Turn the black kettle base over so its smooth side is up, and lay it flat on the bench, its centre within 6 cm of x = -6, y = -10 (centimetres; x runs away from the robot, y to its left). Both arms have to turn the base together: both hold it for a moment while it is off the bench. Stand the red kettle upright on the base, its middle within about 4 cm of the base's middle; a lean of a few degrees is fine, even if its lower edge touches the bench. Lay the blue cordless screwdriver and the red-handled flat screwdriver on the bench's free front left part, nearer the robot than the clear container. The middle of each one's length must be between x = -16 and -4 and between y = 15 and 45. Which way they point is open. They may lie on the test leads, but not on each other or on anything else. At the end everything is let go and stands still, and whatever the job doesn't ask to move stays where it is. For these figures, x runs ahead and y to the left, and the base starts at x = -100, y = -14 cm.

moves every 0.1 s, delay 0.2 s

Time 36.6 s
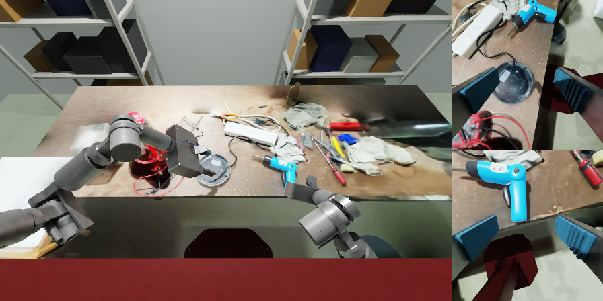C557 R565659310512589544597500474074e583626230 L485642329555582513522500402074e397606284 E500557

B518499501
B518499501
B518498501
B519498500
B519498500
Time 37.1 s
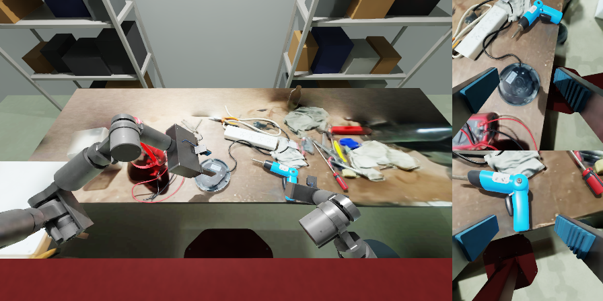C557 R566659311511589544597500475074e584626232 L486642329555582513522500403074e397606284 E500557

B519498500
B518498501
B513499501
B508499500
hold
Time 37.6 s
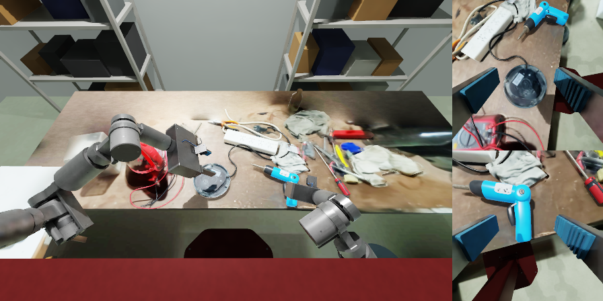C558 R563659306512589544597500475074e580626226 L483643324555582513522500403074e394607279 E500557

hold
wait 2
R498505500499500500500
R497509501497499500500
R494516502494498501500
R492521502492498502500e506500516
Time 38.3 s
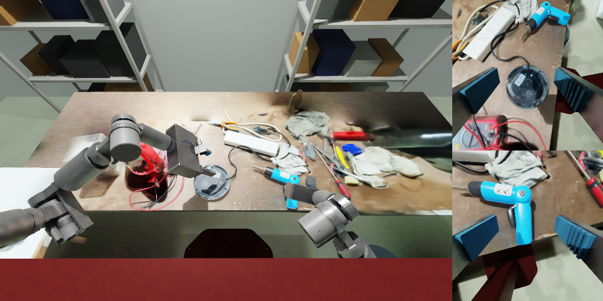C558 R565661305511590543597499475074e583627226 L485643323555582513523500403074e396607277 E500557

R493517502494498502500e509500515
R497511502496498501500
R498505501
hold
hold
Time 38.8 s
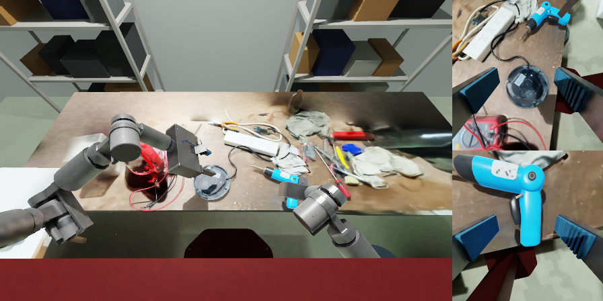C558 R561669305508594534598500479074e584627231 L485643323555582513523500403074e396607277 E500557

hold
R500502501
R501505502
R501510504
R501513506
R501515506e511500504
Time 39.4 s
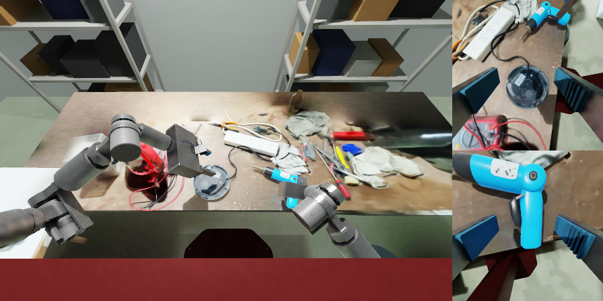C558 R561671306507594534598500479074e585627232 L485643323555582513523500403074e396607277 E500557

R502516506e512500504
R502515506
R501514505
R501509504
R501505502
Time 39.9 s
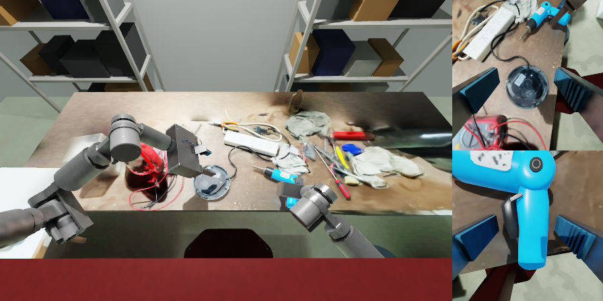C558 R562679309507594534598500479074e588627232 L485643323555582513523500403074e396607277 E500557

R500503501500500500460
R500501500500500500460
R500500500500500500460
R500500500500500500460
R500500500500500500460
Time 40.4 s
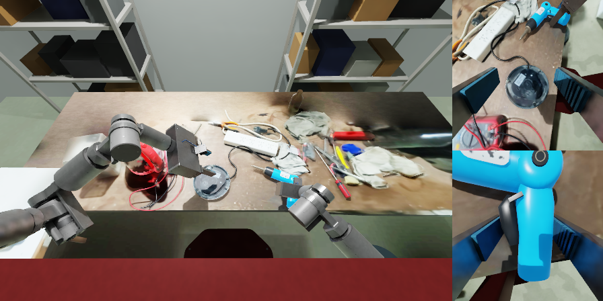C558 R562681310507594534598500480057e589627233 L485643323555582513523500403074e396607277 E500557

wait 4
R500494500
R500488500
R500476501
R499465501
R485462503501495500490
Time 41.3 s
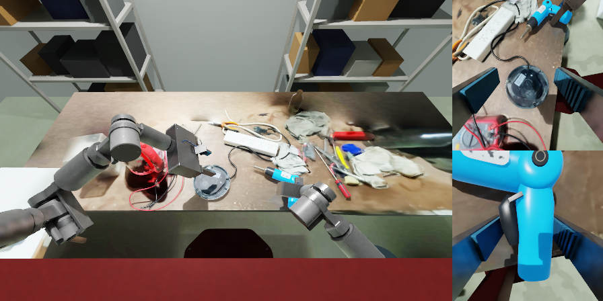C558 R562678309508594533598499480057e588627234 L485643323555582513523500403074e396607277 E500557

R471462505501489500490
R454475509500482501490e487492530
R442489511500478501490e488491530
R439494511501476500490
R439494511501476500490
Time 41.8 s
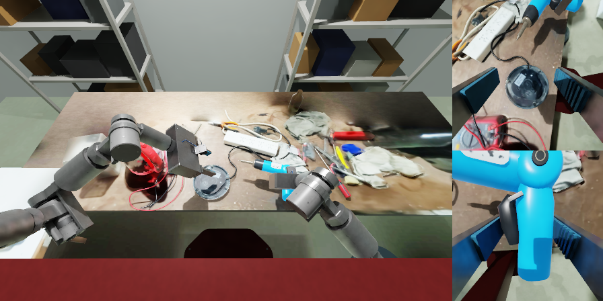C558 R548662312501594534600499499057e582624245 L485643323555582513523500403074e396607277 E500557

R442495510500478500490
R446495510500480501490e487483530
R462495507501486501490e497486526
R478497505501492500490
R490499502500496500490
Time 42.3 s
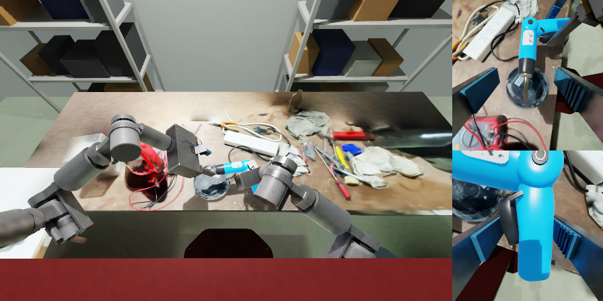C558 R518660316487594531592500539057e574618258 L485643323555582513523500403074e396607277 E500557

R497498501
hold
hold
hold
hold
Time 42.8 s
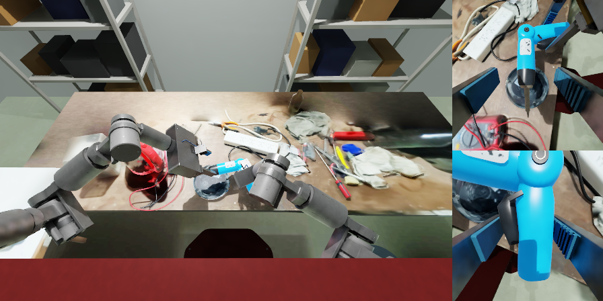C558 R515660317486594531590500544057e573616261 L485643323555582513523500403074e397607277 E500557

L503503501
L507507502
L515516504500500500493
L521523506500500500493
L522524506500500500493
L521523505500501500495e525507494
L517519503e522507493
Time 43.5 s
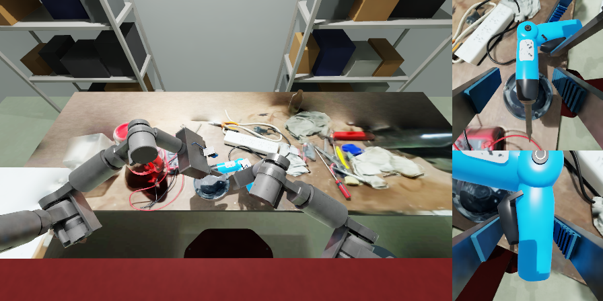C558 R515660317486594531590500544057e573616261 L491651325555582513523500403068e402609277 E500557

L513515502
L507510502
L504506501
L502502500500500500460
L501500500500500500460
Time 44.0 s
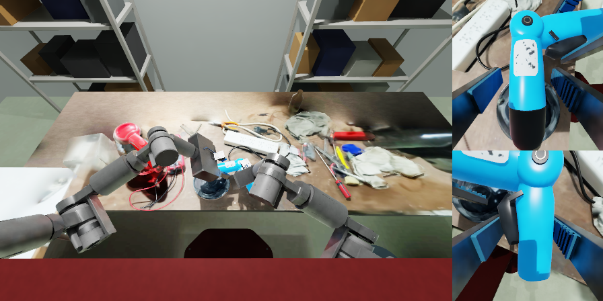C558 R515660317486594531590500544057e573616261 L498659327555582512522500402066e410611275 E500557

L500500500500500500460
L500500500500500500460
L500500500500500500460
L500500500500500500460
hold
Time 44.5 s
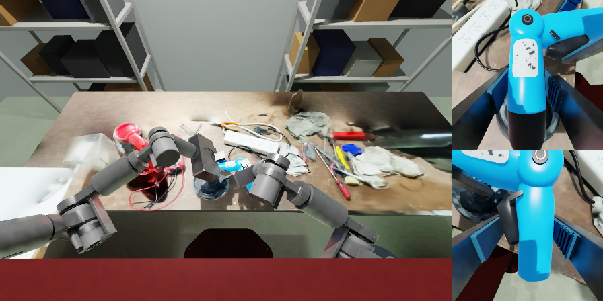C558 R515660317486594531590500543057e573616261 L498659327555582512522500402042e410611275 E500557

hold
hold
hold
R500500500500500500514
R500500500500500500514
R500500500500500500509
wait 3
